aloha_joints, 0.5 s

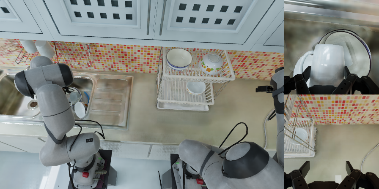R joints -16 -32 -34 -137 5 129 -51, 348 -655 394, 48 -1 -88, -1 -100 0, 88. L joints 19 41 16 -115 -51 140 -21, 480 590 -48, 15 -30 -94, 99 12 11, 82. Camera -156 -5 1109, 52 1 -85, 5 -100 2
[0.333, 0.714, 0.288, -2.002, -0.887, 2.436, -0.366, 0.93, -0.271, -0.558, -0.594, -2.386, 0.079, 2.252, -0.882, 1.00]

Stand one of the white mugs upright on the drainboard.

[0.509, 0.658, 0.233, -1.878, -0.888, 1.826, -0.435, 0.48, -0.271, -0.558, -0.594, -2.386, 0.079, 2.252, -0.882, 1.00]
